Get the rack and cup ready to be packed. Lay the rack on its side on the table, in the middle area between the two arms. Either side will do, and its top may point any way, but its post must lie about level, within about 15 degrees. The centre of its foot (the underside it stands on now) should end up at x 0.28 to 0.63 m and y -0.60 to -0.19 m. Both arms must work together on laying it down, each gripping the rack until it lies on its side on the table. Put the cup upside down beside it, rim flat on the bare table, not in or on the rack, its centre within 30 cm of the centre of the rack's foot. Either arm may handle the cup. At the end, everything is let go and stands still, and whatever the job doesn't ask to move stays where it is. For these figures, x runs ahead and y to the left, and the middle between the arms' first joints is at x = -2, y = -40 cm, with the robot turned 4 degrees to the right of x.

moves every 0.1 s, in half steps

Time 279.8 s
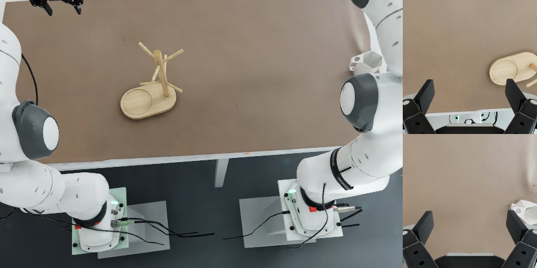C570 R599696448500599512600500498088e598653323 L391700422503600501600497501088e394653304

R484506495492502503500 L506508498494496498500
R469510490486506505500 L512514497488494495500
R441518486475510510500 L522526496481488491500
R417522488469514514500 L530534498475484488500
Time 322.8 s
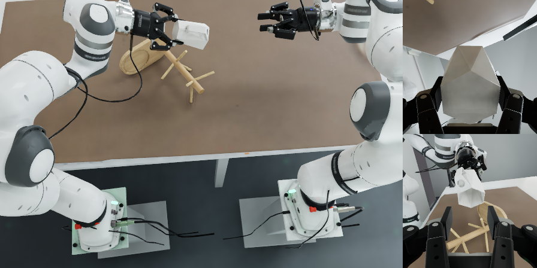C570 R540706418400501493493511599047e602651316 L481713413587548510509464593066e395652294

R504504506 L413532422492494552490
R504504506 L415536424492494552490
R504504506 L417540426492494552490
R504504506 L419544426492494552490
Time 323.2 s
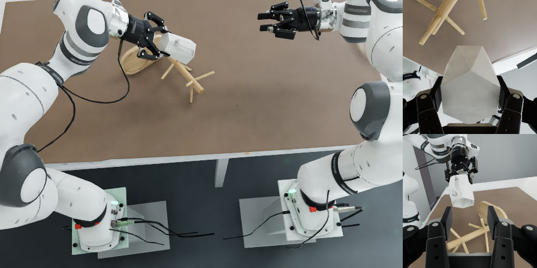C570 R540706418400501493493511599047e602651316 L470718404571569509517471594066e393652285

R504506506 L421548426492494554490
R502506506 L423548429494494554490
R500504504 L425550431494494554490
L426552435494494554490
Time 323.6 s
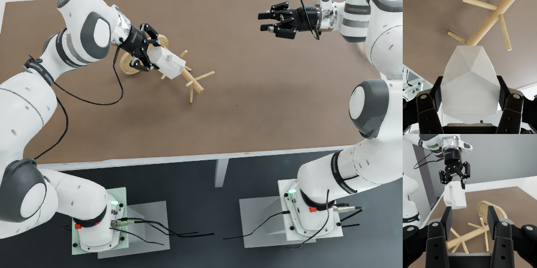C570 R541707419400500493493511599047e601651317 L461725396550586506524480595066e394652279

L430556439494494554490
L432558443494494554490
L435560447494494554490
L437560450496494554490
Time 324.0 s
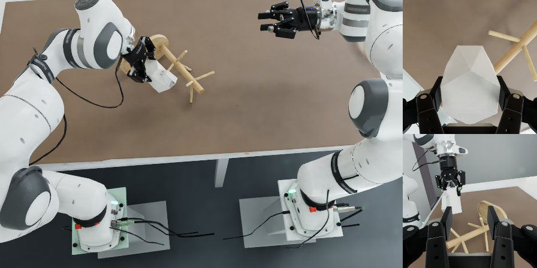C570 R541707419400500493493511599047e601651318 L454734389526597502528490595066e396652276

L439568454497494548490
L441576456499494542490
L444576462500496534490
L448582468500496526490
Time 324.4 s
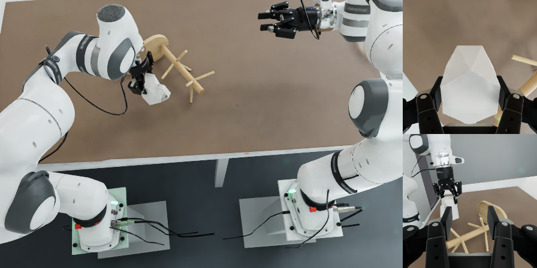C570 R541707419400500493493511599047e601651318 L449745383507600499530499596066e398653276

L455588477503496518490
L459590483505494514490
L467570490505494510490
L472564492503496508490
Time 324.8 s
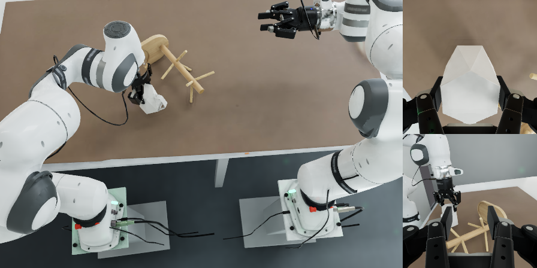C570 R541707419400500493493511599047e601651318 L445757380503600499529501596066e399653276

L478554496503496508490
L480552499504496506490
L482540501506496506490
L482536501506496506490
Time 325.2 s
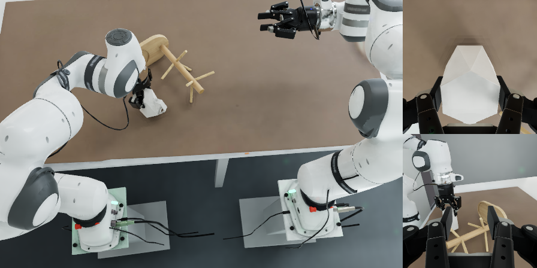C570 R541707419400500492493511599047e601651318 L444763380503600498529501596066e400652278

L484532501506498506490
L484530501504498506490
L484528501504498506490
L486524503504496506490
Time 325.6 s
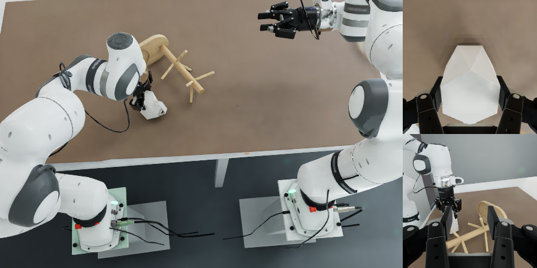C570 R541707419400500492493511599047e601651318 L444766380503600498529501596066e400652279

L486524503504496506490
L486524503504498506490
L486524503506498506490
L484522503506498506490
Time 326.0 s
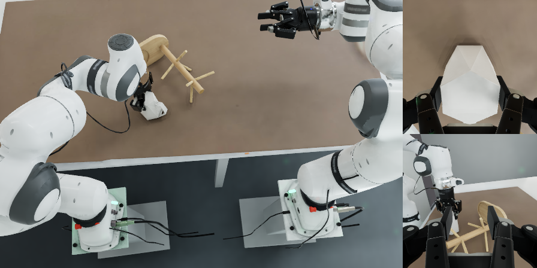C570 R541707419400500492493511599047e601651318 L444768380503600498529501596066e400652280

L484522503506496506490
L484522503504496506490
L484520503504498506490
L484520503504498506490
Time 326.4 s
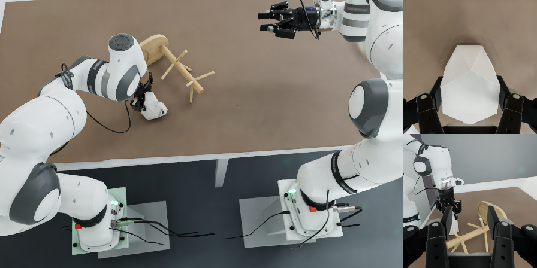C570 R541707419400500492493510599047e601651317 L444768380502600499528501596066e400652280

L484520503504498506490
L484520503504498504490
L484520503
L484520503
L482520503
L482520503
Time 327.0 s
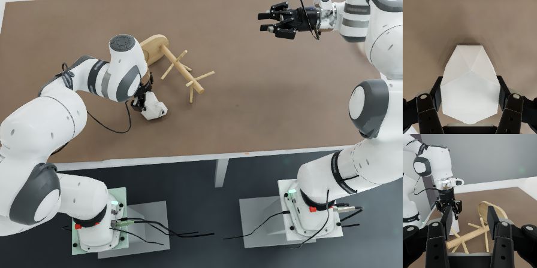C570 R541707418400500492493511599047e601651317 L444768380502600499528500596066e401652280

L492510501502498502514
L500500498500500500508
L500500498500500500523
L500500500500500500517
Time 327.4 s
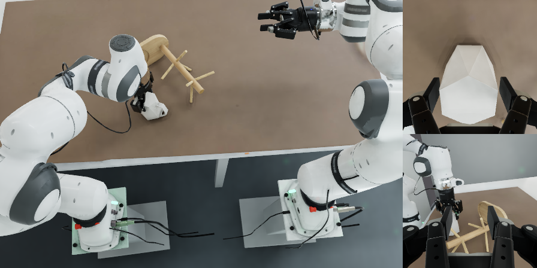C570 R541707418400500493493511599047e601651317 L444768380502600499528500596081e401652280

L500500500500500500512
hold
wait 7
L498478500
L498456500
